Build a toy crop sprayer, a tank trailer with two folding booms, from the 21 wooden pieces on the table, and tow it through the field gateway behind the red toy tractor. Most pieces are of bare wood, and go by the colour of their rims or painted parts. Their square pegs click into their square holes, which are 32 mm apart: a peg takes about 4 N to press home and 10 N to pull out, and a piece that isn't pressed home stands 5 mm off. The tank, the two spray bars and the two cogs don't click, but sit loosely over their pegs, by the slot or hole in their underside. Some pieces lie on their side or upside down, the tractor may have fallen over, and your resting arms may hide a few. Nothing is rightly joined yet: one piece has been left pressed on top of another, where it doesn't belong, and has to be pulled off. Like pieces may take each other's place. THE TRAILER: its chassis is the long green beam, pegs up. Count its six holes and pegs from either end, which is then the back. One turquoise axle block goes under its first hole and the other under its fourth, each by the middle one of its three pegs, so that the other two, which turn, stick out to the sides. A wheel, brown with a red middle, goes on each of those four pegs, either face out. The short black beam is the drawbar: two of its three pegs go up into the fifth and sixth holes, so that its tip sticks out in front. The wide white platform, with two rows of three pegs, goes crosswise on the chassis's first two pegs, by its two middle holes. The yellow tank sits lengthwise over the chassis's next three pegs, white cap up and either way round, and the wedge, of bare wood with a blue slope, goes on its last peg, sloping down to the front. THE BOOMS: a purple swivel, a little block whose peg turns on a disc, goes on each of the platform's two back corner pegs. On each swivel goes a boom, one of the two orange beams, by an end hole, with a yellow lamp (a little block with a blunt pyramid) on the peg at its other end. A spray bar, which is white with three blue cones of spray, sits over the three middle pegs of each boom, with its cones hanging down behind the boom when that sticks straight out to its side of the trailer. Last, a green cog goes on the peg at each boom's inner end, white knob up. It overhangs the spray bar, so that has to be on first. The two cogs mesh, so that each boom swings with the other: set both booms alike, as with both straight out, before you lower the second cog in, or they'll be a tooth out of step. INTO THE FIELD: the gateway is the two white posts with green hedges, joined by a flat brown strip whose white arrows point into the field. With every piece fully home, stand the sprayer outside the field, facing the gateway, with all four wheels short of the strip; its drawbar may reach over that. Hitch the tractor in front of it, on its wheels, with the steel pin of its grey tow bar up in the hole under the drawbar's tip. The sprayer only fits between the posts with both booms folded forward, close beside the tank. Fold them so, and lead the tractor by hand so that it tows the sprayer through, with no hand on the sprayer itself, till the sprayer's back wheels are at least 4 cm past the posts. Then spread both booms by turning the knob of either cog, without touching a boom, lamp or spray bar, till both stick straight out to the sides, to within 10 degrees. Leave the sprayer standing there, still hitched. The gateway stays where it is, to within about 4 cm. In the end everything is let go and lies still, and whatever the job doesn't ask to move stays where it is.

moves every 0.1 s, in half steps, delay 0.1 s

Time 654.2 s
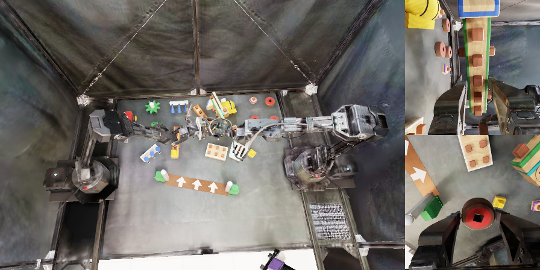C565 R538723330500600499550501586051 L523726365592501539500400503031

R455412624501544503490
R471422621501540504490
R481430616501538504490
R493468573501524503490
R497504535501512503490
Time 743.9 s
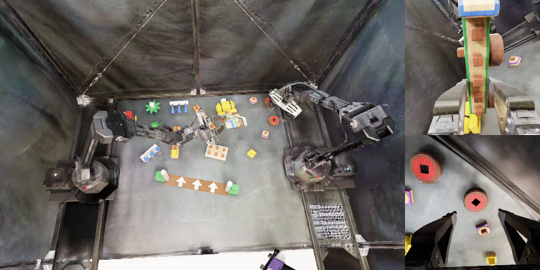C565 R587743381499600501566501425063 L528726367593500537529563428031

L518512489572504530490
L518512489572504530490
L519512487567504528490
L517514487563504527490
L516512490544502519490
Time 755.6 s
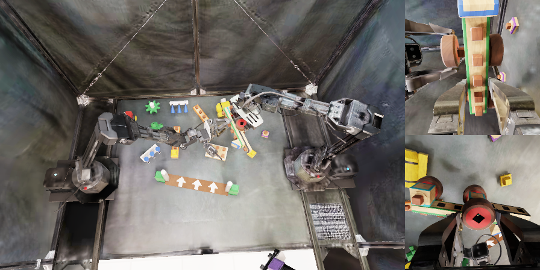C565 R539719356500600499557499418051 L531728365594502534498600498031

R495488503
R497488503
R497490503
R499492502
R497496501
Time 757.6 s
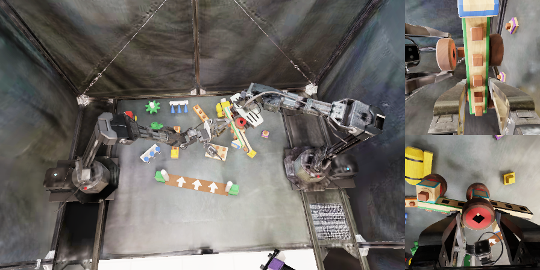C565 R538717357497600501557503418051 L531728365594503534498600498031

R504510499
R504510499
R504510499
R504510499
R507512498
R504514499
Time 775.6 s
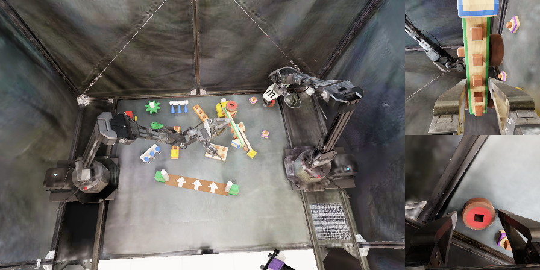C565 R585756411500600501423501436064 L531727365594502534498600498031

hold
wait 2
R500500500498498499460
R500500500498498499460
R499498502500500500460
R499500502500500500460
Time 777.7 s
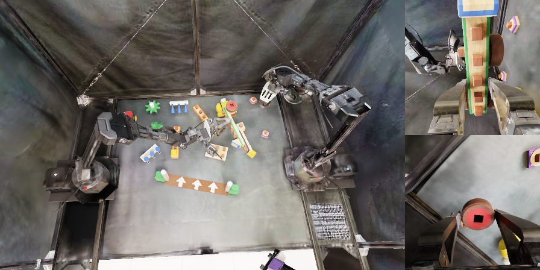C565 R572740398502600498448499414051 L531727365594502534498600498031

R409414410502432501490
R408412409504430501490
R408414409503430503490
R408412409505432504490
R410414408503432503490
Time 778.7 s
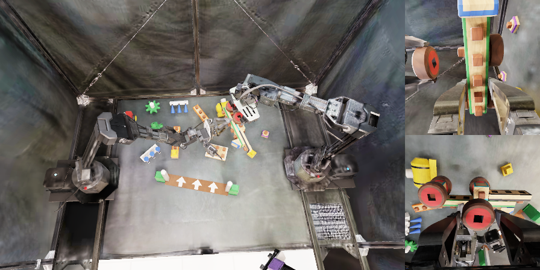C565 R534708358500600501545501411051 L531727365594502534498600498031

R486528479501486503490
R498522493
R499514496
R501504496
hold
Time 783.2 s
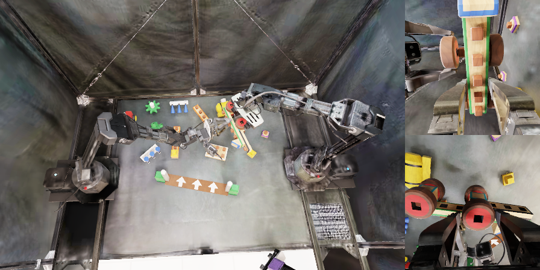C565 R539718358498600501553502415051 L531727365594502534498600498031

R500502500
R500504500
R500504500
R500504500
hold
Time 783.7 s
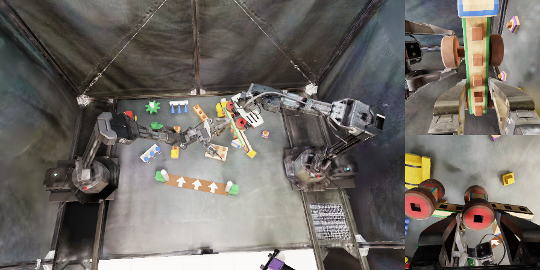C565 R539718358498600501552502415051 L531727365594502534498600498031

R503504499
R500508500
R500510500
R500508500
R500506500
hold
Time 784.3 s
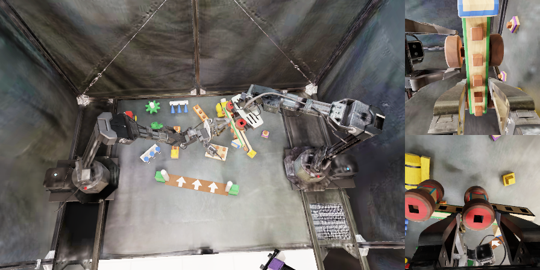C565 R539719358498600501552502415051 L531727365594502534498600498031

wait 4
R500502500 L502496501501500498490
R500506500 L502490501
R500508500 L502484501502500494490
R502510501 L504480501502500492490
R503512499 L503472503503500490490
R503512499 L504468501503500490490
R503508499 L504470501503500490490
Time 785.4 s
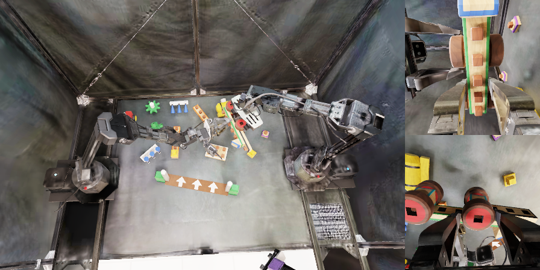C565 R539720358497600501552503415051 L531727366594502535499600499031

R503508499 L506468502503500490490
R503508499 L504468501503500490490
R503508499 L504468501503500490490
R502504501 L504474501502500492490
R500504500 L502482501502500494490
R499500502 L502486501501500496490
R500500500 L502494501501500498490
R500500500498500499490 L500498500500500500490
hold
L502494501
L502496501
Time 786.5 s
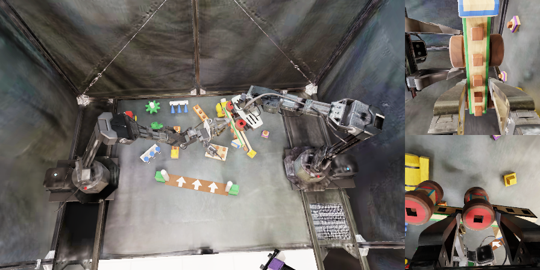C565 R539721358497600501552502415051 L531727366594502535498600499031

L502494501
L502494501
L502496501
L500496500
L502494501
L502496501
L502494501
L500496500
L500496500
hold
L500496500
L500494500
hold
L500494500
hold
R498500499499500502514
R500500500502498501514 L500496500
R500500500502500501512
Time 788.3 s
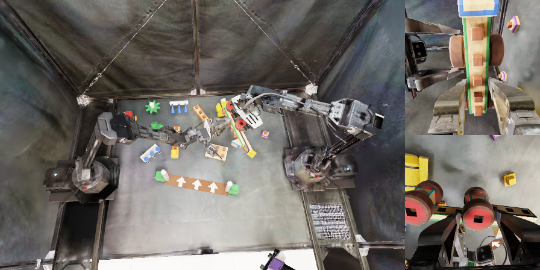C565 R539721358497600501552502415057 L531727366594501535499600499031

L498504499
L498508499
L498508499
L499508497
R501492498 L498508499
R501488498 L498508499
R499488497
R496490501
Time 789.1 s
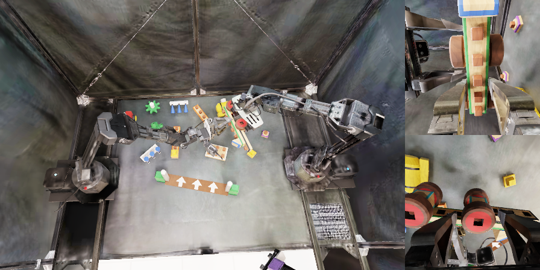C565 R540721358498600501552502415064 L532726366594501535499600499031

R496492501 L501506498
R496492501 L501504498
R496492501
R494492500
R494492500
R496496499 L501504498
hold
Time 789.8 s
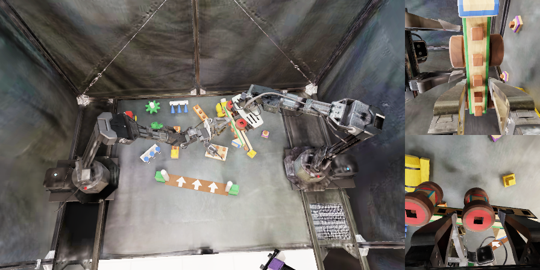C565 R540720358498600501552502415064 L532726366594501535499600499031

hold
hold
L498506499
hold
L501504498
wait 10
R501484503
R502470501
R515452492500490500500
R530440486500482500500
R563460468501458498500
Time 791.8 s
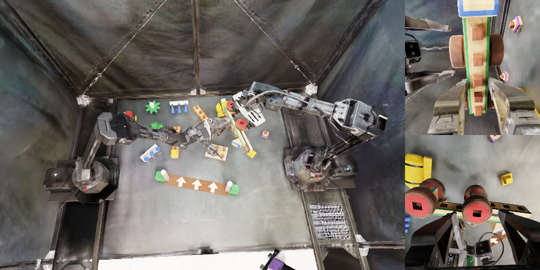C565 R541714357497600501554503416064 L532726365594501535499600499031

R591486454500440494500
R584508454500446494500
R568520465498462493500
R540520479498480493500 L499488496496502501490
R518514489499492496500 L498474493489502501490
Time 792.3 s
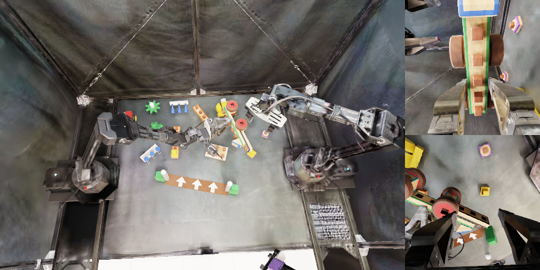C565 R555709349497600502579504439064 L532726365594501534499600499031

R510514495499496496500 L495468471463504503490
R505512497 L490460453442504502490
R505512497 L481460429427502506490
R504512499 L473466415422500508490
R504510499 L461476414416496513490
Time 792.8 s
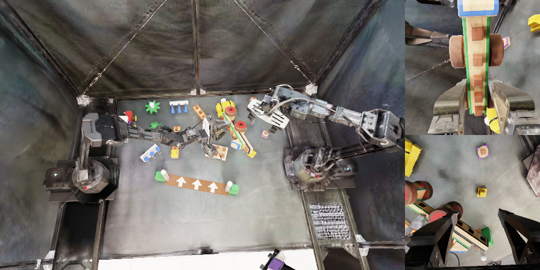C565 R557710349497600502581503441064 L529724357594518529494592462031

R503508499 L454480416415492515490
R500504500 L451484417419486518490
L454486414420482518490
L458484411422478521490
L458482409421474523490
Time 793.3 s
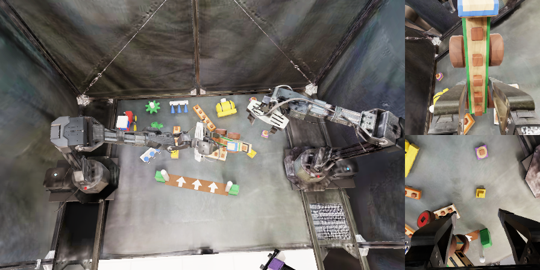C565 R557711348499600502581502442064 L520722338588545518493548413031

L454480409424468526490
L457474412428464527490
L459470411438464530490
L459470411440460531490
L460472409445456535490
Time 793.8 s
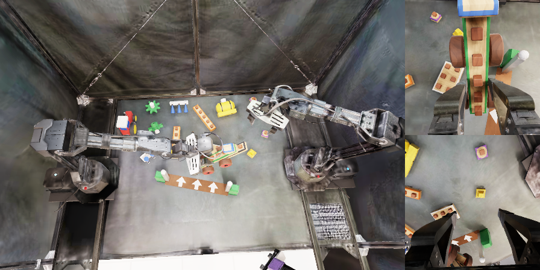C565 R557711348499600501581502442064 L509721318571570505517490402031

L460472409448452538490
L456472408455448542490
L454468409461446544490
L454476407468444546490
L456486408475440551490
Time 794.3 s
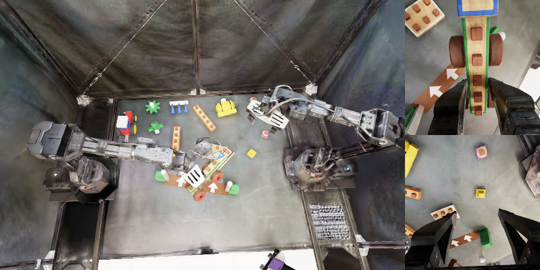C565 R557711348499600501581502442064 L500717298545589497562467429031

L454488407485438552490
L452488409492436552490
L453520418502440547490
L454546428507446542490
L469586459508468528490
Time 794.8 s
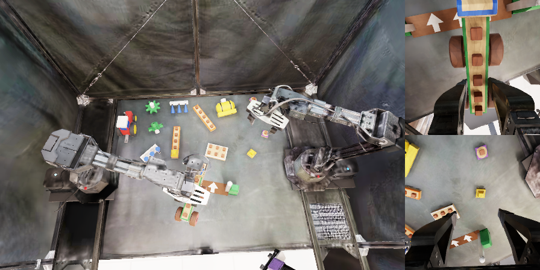C565 R557711348499600501581502442064 L490718278510600500596491475031

L484610484506488513490
L493602502503498505490
L495580509
L495544509
L493524508
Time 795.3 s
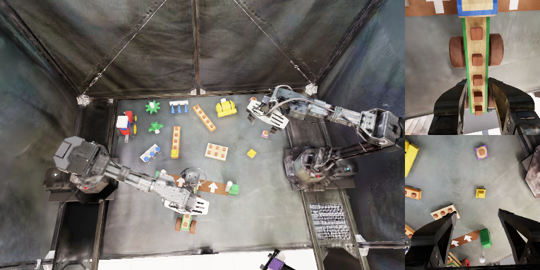C565 R557711348499600501581502442064 L488735273503600501599497484031

L493512508
L493508508
L495508509503498505490
L495508509503498505490
L494506506
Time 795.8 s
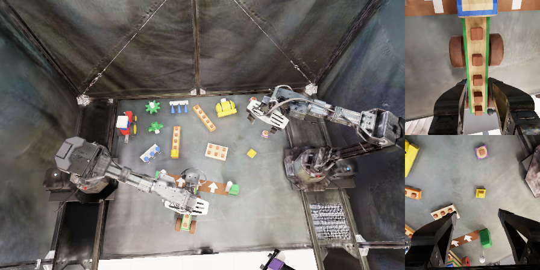C565 R557711348499600501581502442064 L488737273502600502599498484031

L498500506
L498502506
hold
hold
hold
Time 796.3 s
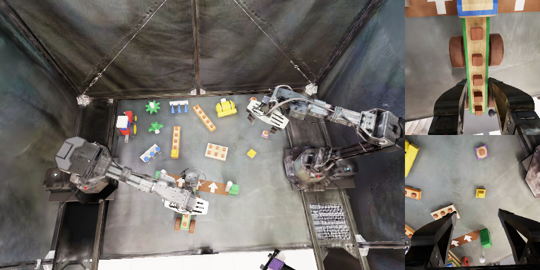C565 R557711348499600501581502442064 L487737274501600502599499484031

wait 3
L500508500
L501520503
L502528501
L502536501498502499490
L500530500
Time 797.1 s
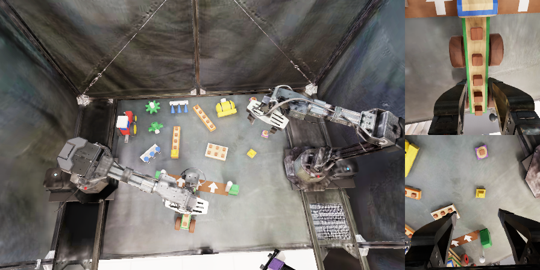C565 R557711348499600501581502442064 L487741274500600502599500485031

L500522500
L501512498
L499506496
hold
hold
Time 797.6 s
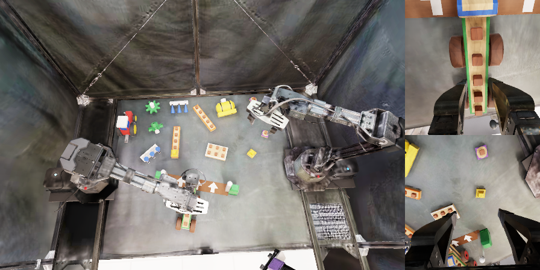C565 R557711348499600501581502442064 L487745275501600502599499485031

hold
hold
hold
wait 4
R510502516 L501500498500502500518
R517502531 L500500500500502500518
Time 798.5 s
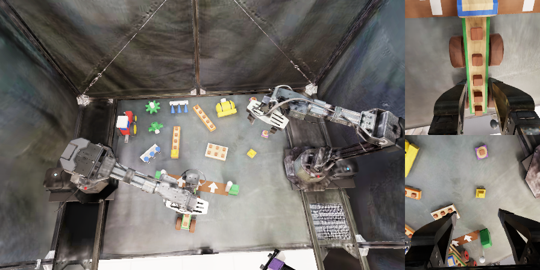C565 R557711349499600501581502442064 L487745274501600502599500484031

R540500559 L502500501500500500515
R556500581498504499500
R574500589 L500484500
R581500587 L501468498
R566500563 L508442509499508497500
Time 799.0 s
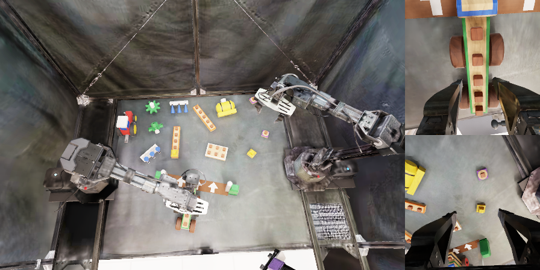C565 R567711363499600501582502443064 L487745275500600502599501484047

R549500543 L515418518499516496500
R525500519 L527416553498542493500
R510498508 L535428585497564495500
L539440607497572495500
L538444611499574496500
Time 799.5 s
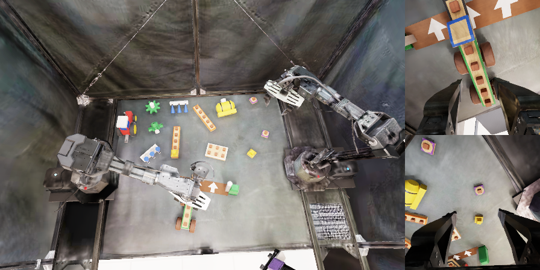C565 R575711371499600501581502441064 L489735284499600502588502453047

L540452612499576496500
L546458610499576496500
L570480615499576496500
L588500617499574496500
L595518623499574496500
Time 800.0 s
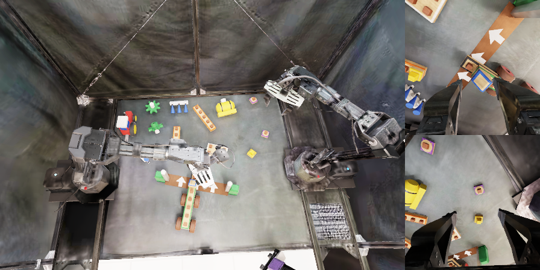C565 R575711371498600501581502441064 L498729308500600501542501409047

L593524627499572497500
L580528623499566497500
L566530620499562496500
L548518593499546496500
L533508567499530496500
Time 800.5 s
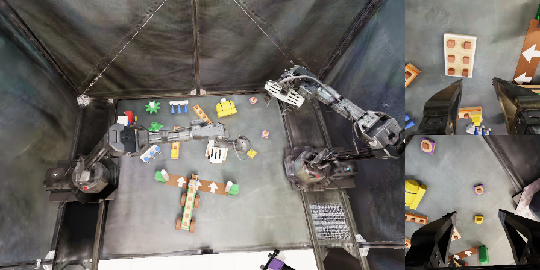C565 R575711371498600501581502441064 L513738334500600500488500401047

L522496537500514494500
L515488513502506494500
L514482502500502494500
L512480502500500494500
L510482501502500494500
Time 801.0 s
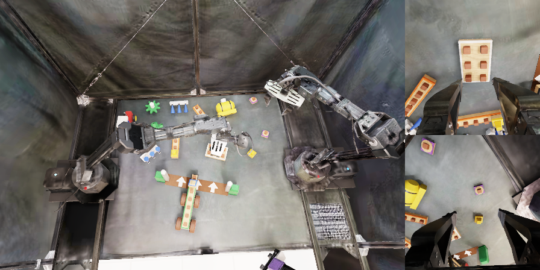C565 R575711371498600501581502441064 L515741340500600500478500402047

L510480503502500494500
L508482501
L506486500
L504490501
L502492501
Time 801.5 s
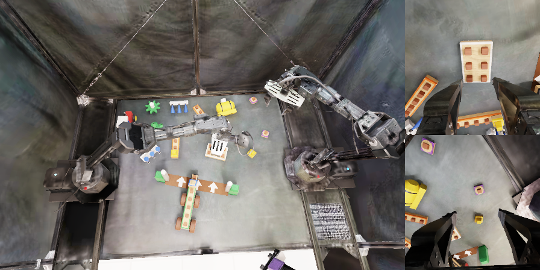C565 R575711371498600501581502441064 L516739340501600501478501402047

L502492501
L500494500
L500494500
hold
L500494500
L501496498
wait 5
L501514498500500500518
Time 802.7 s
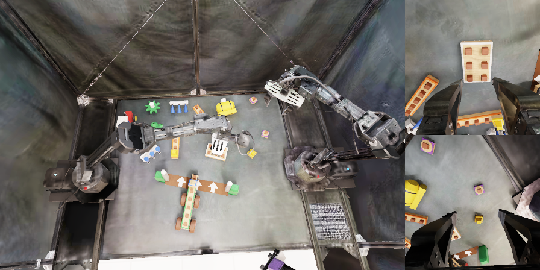C565 R575711371498600501581502441064 L516739340502600501478501402047

L499530497500500500518
L499554497500500500510
L494578498
L492574498
L490570497
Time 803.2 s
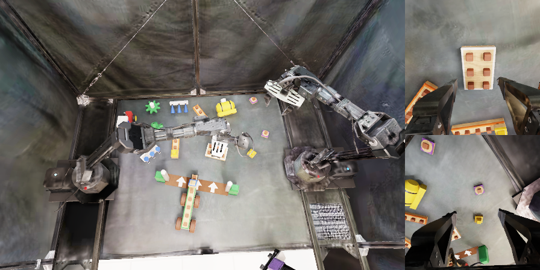C565 R575711371498600501581502441064 L518744341505600501478502402064

L489556496498500508500
L488546498498500508500
L486540498498500508500
L486536498498500508500
L486534498498500508500
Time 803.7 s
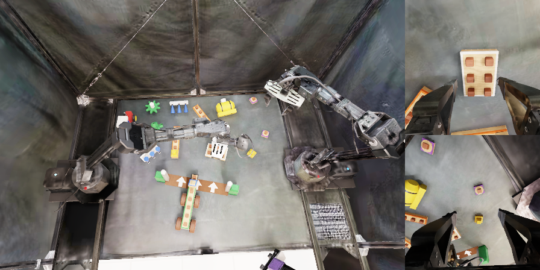C565 R575711371498600501581502441064 L518748341506600502478503402064

L488530498498500508500
L490526499498500506500
L494516500
L496510501
L499504502
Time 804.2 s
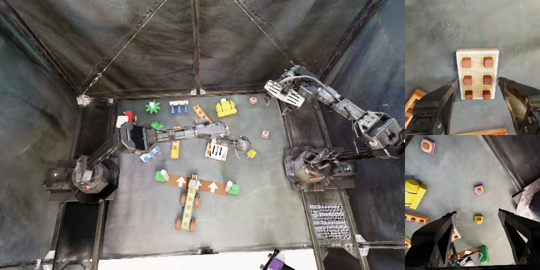C565 R575711371498600501581502441064 L517752340503600501478501402064

L499504502
hold
hold
hold
hold
L500498500500500500460
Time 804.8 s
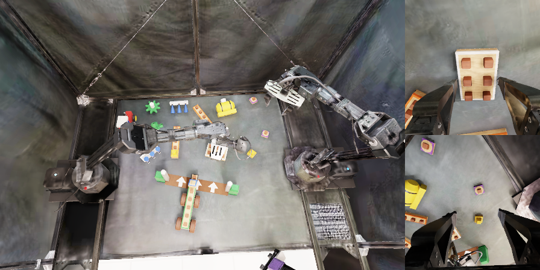C565 R575711371498600501581502441064 L516752340502600500478501402064

L499498502500500500460
L499500502500500500460
L501498498500500500460
L499500502500500500460
L501498498500500500460
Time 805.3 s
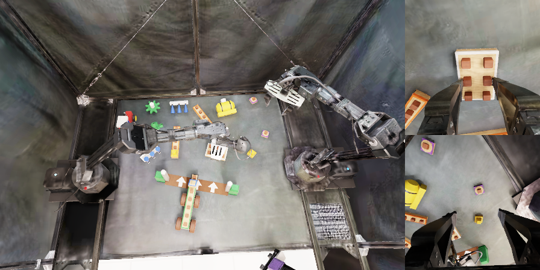C565 R575711371498600501581502441064 L516752340502600500478501403045

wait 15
L501484503
L504470501
L497454484
L492438468
L479418430
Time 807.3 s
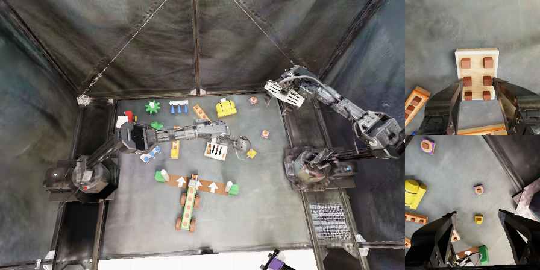C565 R575711371498600501581502441064 L516749340501600500478500402045

L465408394501500496490
L448412376
L436420374501500498490
L422428382
L414436388500498500490
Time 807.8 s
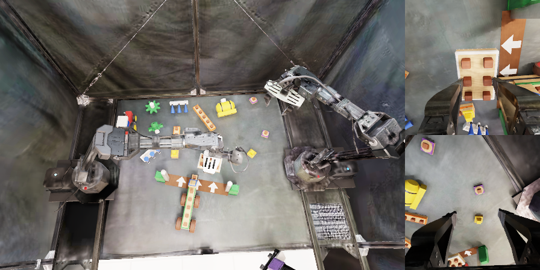C565 R575711371498600501581502441064 L507733319502600501481501402045

L422452378
L430466372500498500490
L442482361500498500490
L453492354500498500490
L457502366
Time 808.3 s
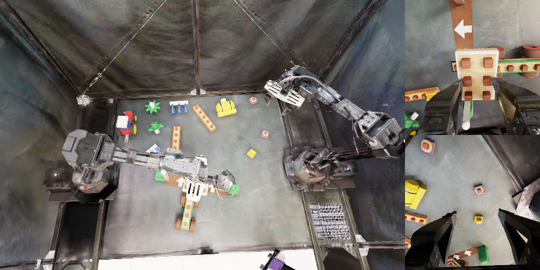C565 R575711371498600501581502441064 L493724292502600500485501401045

L457510379500500500490
L466522430
L476534471
L486526498
L491512503
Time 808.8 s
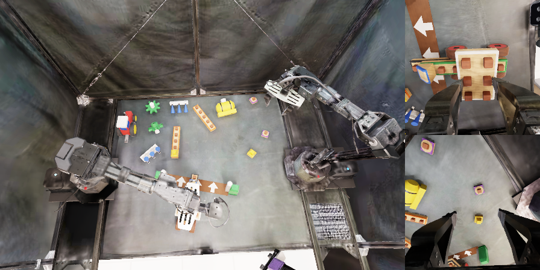C565 R575711371498600501581502441064 L487729273502600500484500401045

L493502502
L493500502
L493500502
L493500502
L495500503
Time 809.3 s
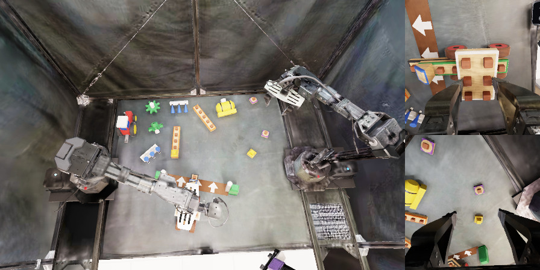C565 R575711371498600501581502441064 L487729273502600500485500401045

hold
hold
hold
hold
L498500487
L498500474
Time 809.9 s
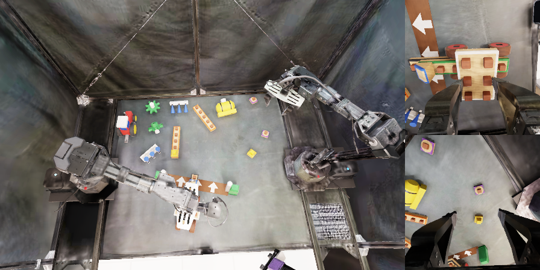C565 R575711371498600501581502441064 L486730273502600500485500401045

L495502452
L497502432501502498490
L495514444
L495526469
L501530490
